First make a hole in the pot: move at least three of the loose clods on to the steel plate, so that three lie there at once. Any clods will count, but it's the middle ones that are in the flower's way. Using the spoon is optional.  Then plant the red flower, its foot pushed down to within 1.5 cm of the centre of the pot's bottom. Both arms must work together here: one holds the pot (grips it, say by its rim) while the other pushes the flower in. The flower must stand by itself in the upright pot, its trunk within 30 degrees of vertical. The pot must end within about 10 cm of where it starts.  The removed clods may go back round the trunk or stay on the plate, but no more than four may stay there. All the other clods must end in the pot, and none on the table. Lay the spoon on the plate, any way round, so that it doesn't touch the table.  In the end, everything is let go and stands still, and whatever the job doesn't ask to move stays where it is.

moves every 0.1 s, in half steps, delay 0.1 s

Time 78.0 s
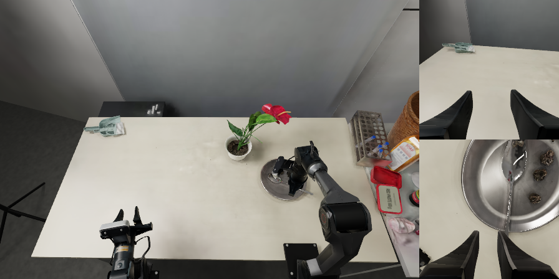C556 R583726348511599496547499588021 L428706318484527595598498517046

hold
hold
hold
hold
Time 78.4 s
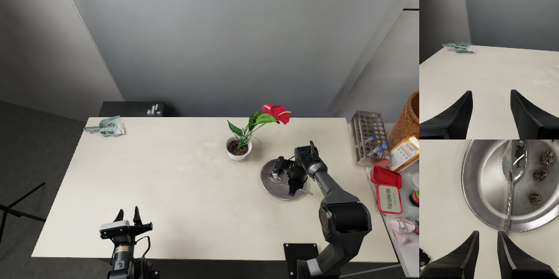C556 R583726348511599496547499588021 L428706318484527595598498517046

hold
hold
hold
hold
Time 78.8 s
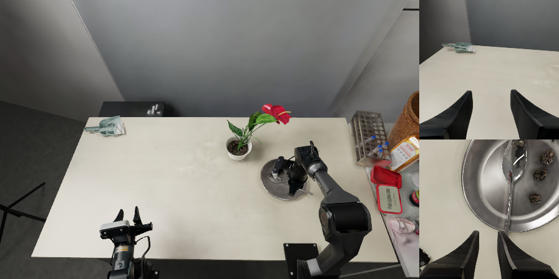C556 R583726348511599496547499588021 L428706318484527595598498517046

done
